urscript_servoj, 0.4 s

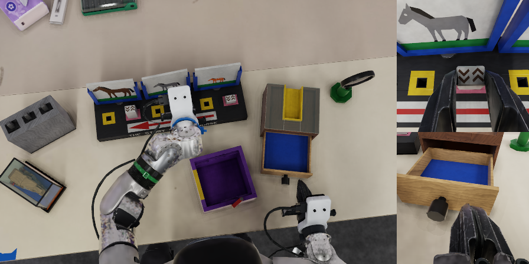R joints 39 -65 24 -25 39 -31 -32, 184 -235 39, 94 -2 -34, -2 -100 0, 0. L joints -58 16 -40 14 -83 35 69, 401 23 64, 75 4 -66, 5 -100 0, 25. Camera 70 17 958, 28 -3 -96, -11 -99 0
servoj([0.6858, -1.1375, 0.4184, -0.4288, 0.6795, -0.5448, -0.5528]) # right
rq_move(255) # right
servoj([-1.0181, 0.2791, -0.6950, 0.2471, -1.4532, 0.6111, 1.2045]) # left
rq_move(177) # left

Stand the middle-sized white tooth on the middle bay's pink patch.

servoj([-1.0070, 0.2688, -0.7117, 0.2725, -1.4263, 0.5883, 1.1718]) # left
rq_move(255) # left
